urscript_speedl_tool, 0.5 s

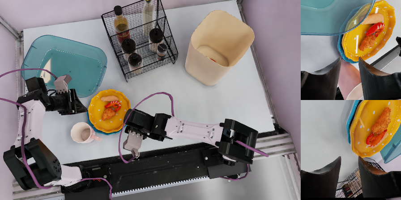R -70 966 188, -48 86 17, -82 -51 28, 36. L -297 955 217, 53 80 29, 84 -54 -5, 36. Camera 1046, -1 97 26, 100 1 0

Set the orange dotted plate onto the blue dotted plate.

speedl(in_tool([0.000, 0.022, -0.089, -0.07, 0.00, 0.01]), a=5) # right
rq_move(147) # right
speedl(in_tool([0.021, 0.005, -0.082, 0.02, 0.05, 0.00]), a=5) # left
rq_move(147) # left
